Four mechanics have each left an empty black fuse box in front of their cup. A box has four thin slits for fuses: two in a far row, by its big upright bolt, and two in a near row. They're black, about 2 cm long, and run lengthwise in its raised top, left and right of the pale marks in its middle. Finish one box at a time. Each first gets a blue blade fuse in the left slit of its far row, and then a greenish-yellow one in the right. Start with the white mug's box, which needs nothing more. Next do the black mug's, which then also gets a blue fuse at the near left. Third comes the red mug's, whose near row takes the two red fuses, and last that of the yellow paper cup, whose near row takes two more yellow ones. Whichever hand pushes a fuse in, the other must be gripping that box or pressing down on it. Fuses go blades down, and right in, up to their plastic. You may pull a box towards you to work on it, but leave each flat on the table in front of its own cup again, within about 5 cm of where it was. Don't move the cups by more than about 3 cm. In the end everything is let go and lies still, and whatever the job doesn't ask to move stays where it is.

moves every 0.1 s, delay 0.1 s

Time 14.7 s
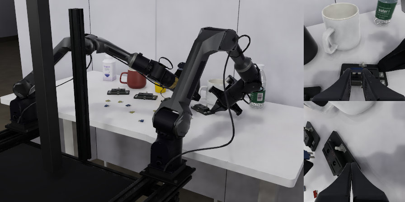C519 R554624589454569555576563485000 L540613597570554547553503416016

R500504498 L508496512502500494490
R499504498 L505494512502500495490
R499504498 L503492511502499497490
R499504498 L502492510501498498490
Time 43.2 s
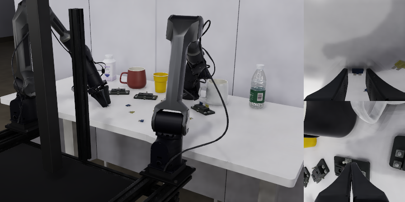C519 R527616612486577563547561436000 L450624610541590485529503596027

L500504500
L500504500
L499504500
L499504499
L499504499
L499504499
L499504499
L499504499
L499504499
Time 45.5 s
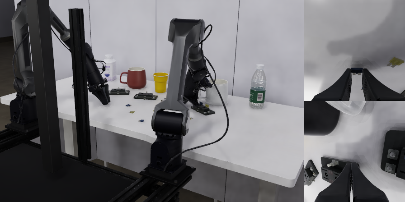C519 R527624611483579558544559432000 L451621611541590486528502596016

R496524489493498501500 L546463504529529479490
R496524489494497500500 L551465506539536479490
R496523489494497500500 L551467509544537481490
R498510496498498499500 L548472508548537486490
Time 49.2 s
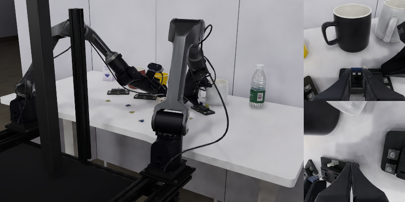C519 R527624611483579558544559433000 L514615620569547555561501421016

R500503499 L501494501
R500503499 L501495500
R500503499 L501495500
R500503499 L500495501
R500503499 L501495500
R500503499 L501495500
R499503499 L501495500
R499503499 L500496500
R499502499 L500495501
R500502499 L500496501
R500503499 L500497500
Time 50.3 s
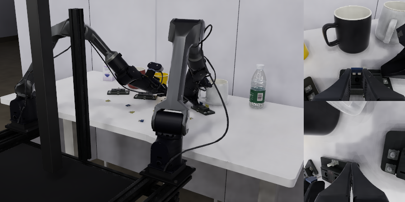C519 R527624611483579558544559433000 L514615620570546555561501421016

R500502499 L500497500
R499502499 L500497500
R499502499 L500497500
R499503499 L500497500
R500502499 L500497500
R500502499 L500498500
R499502499
R499502499
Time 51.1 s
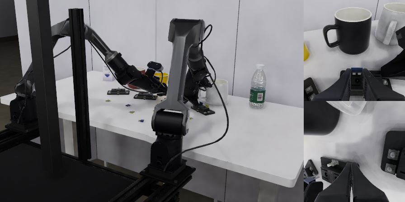C519 R527624611483579558544559433000 L514614620570546555562501421016

R500502499
R500501500 L500504502501500499490
R500499500 L500509505
L500511504
L500513503
L499512501
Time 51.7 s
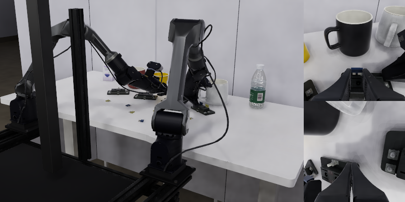C519 R527624611482580558544559432000 L514614621571544556562500421016

L499510501
L499509501
L499509501
L499509500
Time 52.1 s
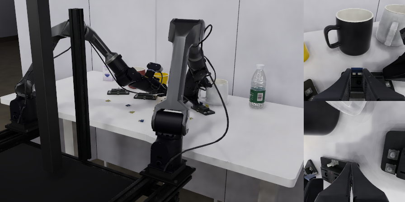C519 R527624611482580558544559432000 L514615621571544555561500421016

L499508500
L499508500
L499508500
L499508500
L499508500
L499508500
L500507500
L500504500
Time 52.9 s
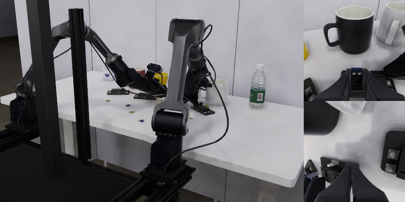C519 R527624611482580558544559432000 L514617621570544555561501421016

hold
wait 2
R499510495498499500500 L500503501501500500490
R497520491495499501500 L500505501
R496525488494498501500 L501505500
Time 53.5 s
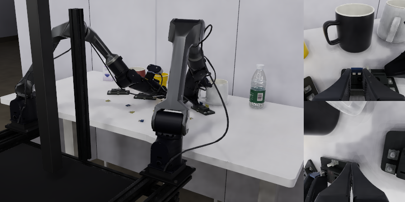C519 R527624611482580558545559432000 L514618621570544556562502421016

R495530485492498502500 L501504500
R495530486492498501500 L501502500
R495529486493499502500 L502503500501500499490
R495528486493499502500 L502503500
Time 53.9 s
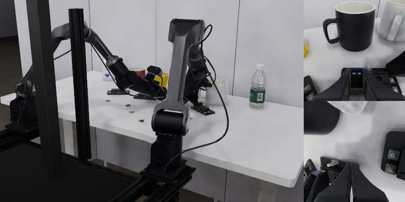C519 R527624611482580558545559433000 L514619621570544556562502421016

R495528486493499502500 L502503500
R495527487493499502500 L501503500
R495527487493499502500 L501502500
R495528487493499502500 L501502499
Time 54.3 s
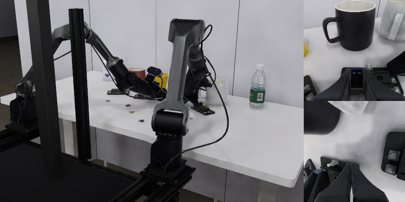C519 R527624611482580558546559433000 L514619622570543557562503421016

R496528487493499502500 L501502499
R498511494497500501500 L501502499
R500495502502501500500 L501502500
R500498501 L501502500
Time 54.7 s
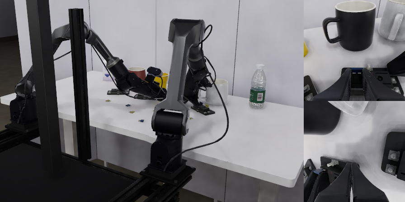C519 R527624611482580558546559433000 L514619622570543557562503421016

L501502499
L501502499
L501502499
L501502500
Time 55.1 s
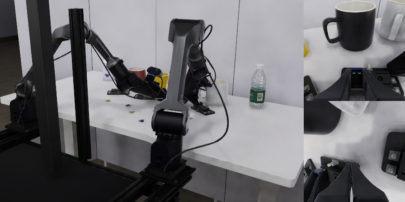C519 R527624611482579558546559433000 L514619622570543557562503421016

L501502500
L501502499
L501502499
L501502499
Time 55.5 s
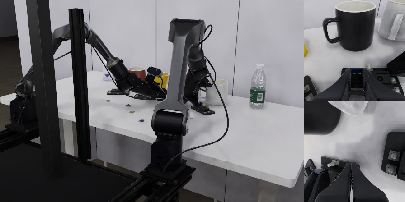C519 R527624611482579558545559433000 L514619622570543557562503422016

L501502500
L501502500
L500502499
L501502499
R499510494497500501500 L501502499499500500514
R497520490494499501500 L501502499499500500508
R496525487492499501500 L500501499499500500505
R495529485491499502500 L500500499
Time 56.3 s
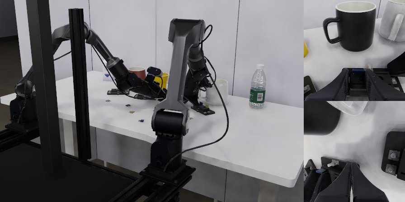C519 R527624611482579558544559433000 L514619622570543557562503422025

R496528486492498501500 L499492498
R496527486492498501500 L497485497
R498511494497499500500 L496476495
R500494502501500500500 L494469495
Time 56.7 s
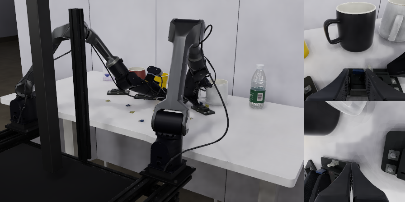C519 R527624611482579558544559433000 L513617622570543557562503422024

R500497501 L488473495498501500500
R500499500 L483480495496501500500
L467487497480498497500
L454490500464495493500
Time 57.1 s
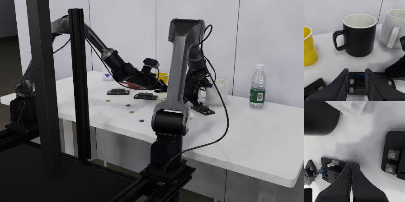C519 R527624611482579558544559433000 L508610621570546555562499422024

L450493502453489491500
L453496501450486491500
L458499498450484494500
L460502496450482496500
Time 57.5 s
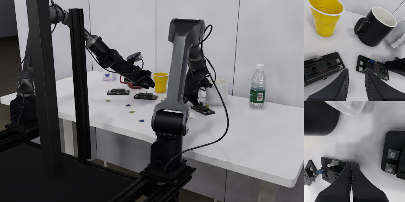C519 R527624611482579558544559432000 L492608623567564537572456446024

L461503496451480498500
L462503496451478499500
L461504496451476503500
L460505496453476506500
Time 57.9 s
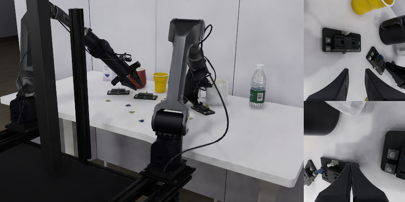C519 R527624611482580558544559432000 L479610625561578515579439497024

L460505496455474510500
L461503497458474513500
L459503498460473517504
L457506498461472521500
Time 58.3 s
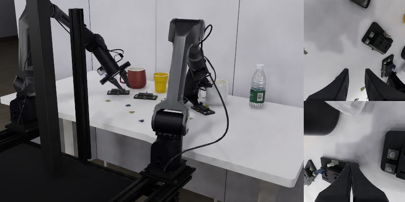C519 R527624611482580558544559432000 L466612626549587492579460548025

L458510498467475521500
L459511497473479520500
L468509497483486514500
L476506497489491509500
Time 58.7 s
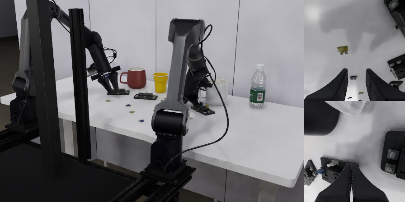C519 R527624611482580558544559432000 L453615627534591476567495574027

L487507497494496504500
L493510496495499501500
L496512494495500500500
L498511495496500499500
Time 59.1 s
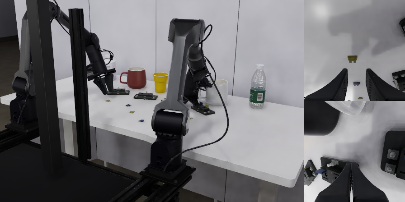C519 R527624611482580558544559432000 L450618627532591474564500577027

L499506496497500498500
L500503497
L500501496
L500501496
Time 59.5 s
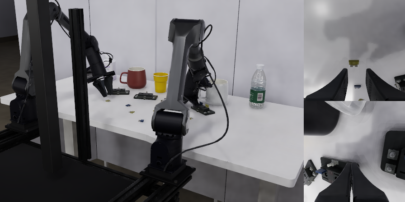C519 R527624611482580558544559432000 L450619627533590473564500577027

L500501496
L500501496
L500501496
L499500497
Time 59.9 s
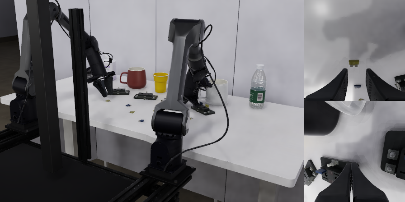C519 R527624611482580558544559432000 L450620627533590472564500577027

L499500498
L499500498
L500500498
L500500498
L499500498
L500499498
L500499498
L500499498
L500499498
L499499498
L499504497498500501500
L499509495497500501500
L499511496497500501500
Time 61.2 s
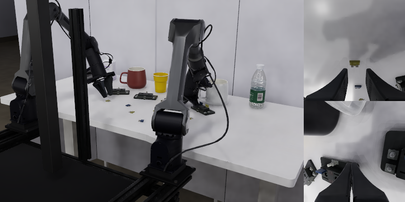C519 R527624611482580558544559432000 L450621626533590471564502577027

L499511497
L499511499
L498510500500501501500
L499506501
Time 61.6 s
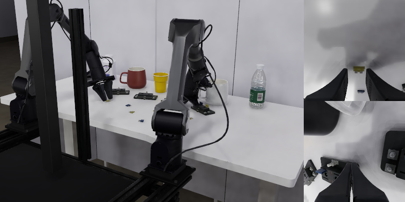C519 R527624611482580558544559432000 L449624625532589469564504577027

L501500502501500500500
L501500502
hold
L501501502
L501501502
L501501502
hold
L501501502
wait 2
L501501503
L501502504502500499500
L501501502
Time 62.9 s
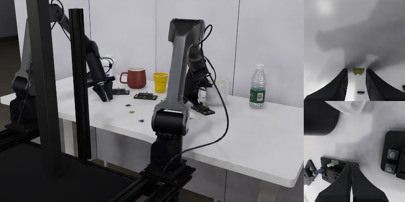C519 R527624611482580558544559432000 L450624625532589469564504577027

L500501501
hold
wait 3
L499502500500500500493
L498504500500500501493
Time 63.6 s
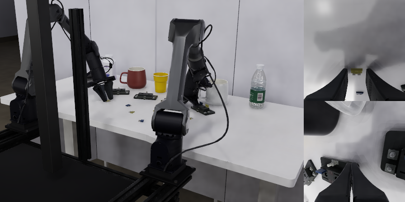C519 R527624611482580558544559432000 L450624626533589470564502577025

L499503500500500501475
L499502500500500500479
L499502500500500500485
L499502500500500500485
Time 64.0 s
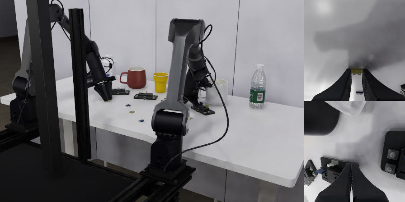C519 R527624611482580558544559432000 L450624626533589470564502577016

L500492500500500500485
L500482500
L506477498502502498490
L514474497505505495490
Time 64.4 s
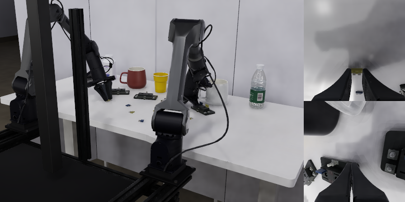C519 R527624611482580558544559432000 L450622627533590471564501577016

L531469493515514485490
L546465488524523476490
L552466487533528471490
L551471488537528471490
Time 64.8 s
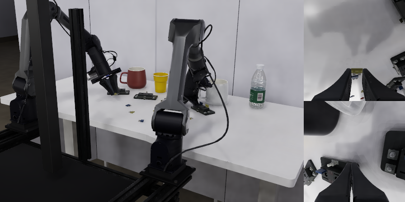C519 R527624611482580558544559432000 L462614624547587482575472560016

L548476489540528477490
L546479490543527481490
L545481490546526487490
L545482490548526492490
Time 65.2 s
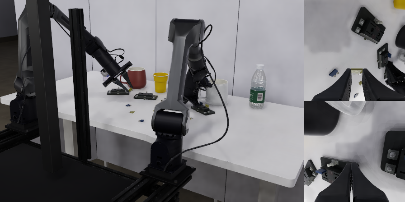C519 R527624611482580558544559432000 L477610620563578503577437513016

L546484490550525497490
L546487491550524500490
L549489491551522502490
L551489491552521504490
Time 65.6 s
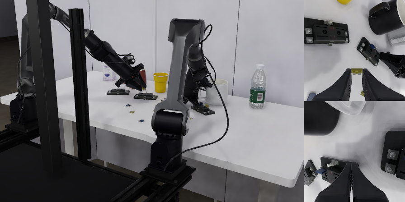C519 R527624611482580558544559432000 L491608616568569526572445457016

L554492490552517508490
L555494490550513510490
L552497490539508509490
L548499491529505508490
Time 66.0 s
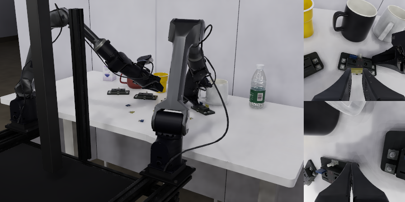C519 R527624611482580558544559432000 L509609613567556549565487425016

L537499493516502504490
L527498494508501500490
L516500499504501497490
L510502503503502495490
